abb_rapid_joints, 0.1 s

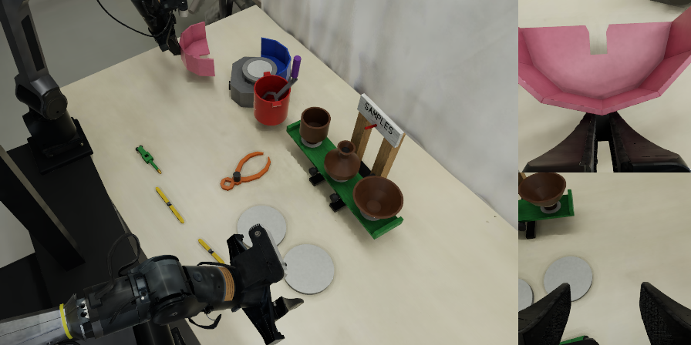R joints -5 37 -22 -4 32 7, 212 -335 216, 73 -13 -67, -18 -98 0, 56. L joints 24 102 -59 -20 40 58, 349 400 99, 28 -9 -96, -33 -95 -1, 10. Camera 48 -518 870, 30 48 -82, 85 -52 1
T_ROB_R: MoveAbsJ [-4.9,36.8,-22.4,-3.9,31.9,6.8], vmax, fine, tool0;
T_ROB_R: g_MoveTo 55.7;
T_ROB_L: MoveAbsJ [24.1,102.0,-58.8,-20.2,39.8,58.0], vmax, fine, tool0;
T_ROB_L: g_MoveTo 9.8;

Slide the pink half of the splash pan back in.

T_ROB_R: g_MoveTo 56.4;
T_ROB_L: MoveAbsJ [19.2,97.6,-59.9,-18.6,47.7,61.4], vmax, fine, tool0;
T_ROB_L: g_MoveTo 0.0;
